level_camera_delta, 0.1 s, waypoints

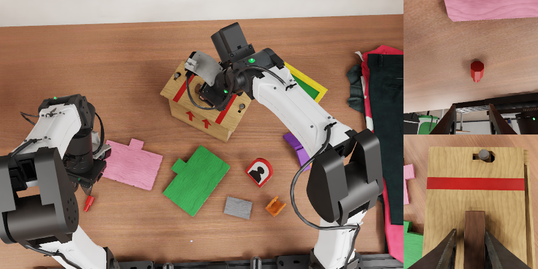R 8 745 393, -45 87 23, 49 2 87, 26. L -294 827 171, -17 86 -48, 95 1 -30, 31. Camera 896, 0 93 36, 100 0 0

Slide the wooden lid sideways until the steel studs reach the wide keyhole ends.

R501498502500500500499 L504478507507500500501
